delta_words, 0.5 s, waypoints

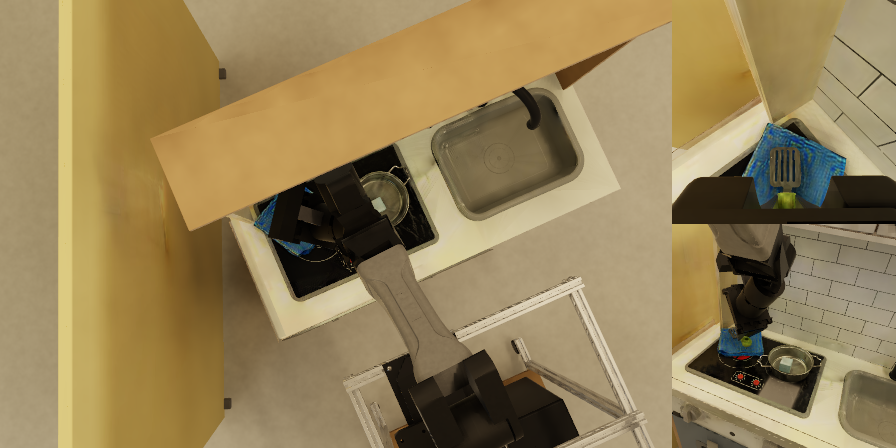R -48 995 61, -66 74 13, 23 2 97, 15. Camera 1032, 0 100 6, 100 0 0

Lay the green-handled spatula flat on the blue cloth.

R left 4 down 12 away 8 cw 1 close 14
